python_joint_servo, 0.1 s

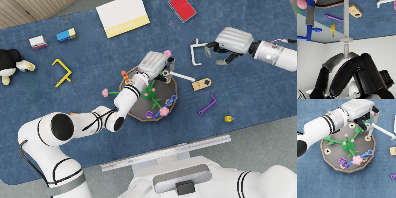R joints 50 -49 -9 -82 -111 58 53, 384 -235 242, -41 61 -68, 80 60 6, 22, tips -20 102 114, -37 122 138, -30 83 79, -44 83 63, -60 81 54. L joints -89 -83 2 -97 37 48 -1, 378 -86 195, -44 -75 -49, 86 -50 0, 10, tips 15 101 115, 42 112 136, 32 81 77, 43 81 61, 56 86 48. Camera 225 42 1008, 10 -2 -99, -24 -97 0
right.servo_j([0.874, -0.855, -0.155, -1.431, -1.934, 1.019, 0.922])
right.gripper.move(0.022)
right.move_thumb(-0.020, 0.102, 0.114)
right.move_index(-0.037, 0.122, 0.138)
right.move_middle(-0.030, 0.083, 0.079)
right.move_ring(-0.044, 0.083, 0.063)
right.move_little(-0.060, 0.081, 0.054)
left.servo_j([-1.552, -1.448, 0.039, -1.692, 0.651, 0.839, -0.022])
left.gripper.move(0.010)
left.move_thumb(0.015, 0.101, 0.115)
left.move_index(0.042, 0.112, 0.136)
left.move_middle(0.032, 0.081, 0.077)
left.move_ring(0.043, 0.081, 0.061)
left.move_little(0.056, 0.086, 0.048)

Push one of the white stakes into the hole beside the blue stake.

right.gripper.move(0.029)
right.move_index(-0.037, 0.121, 0.137)
left.servo_j([-1.550, -1.457, 0.041, -1.680, 0.654, 0.839, -0.021])
left.gripper.move(0.000)
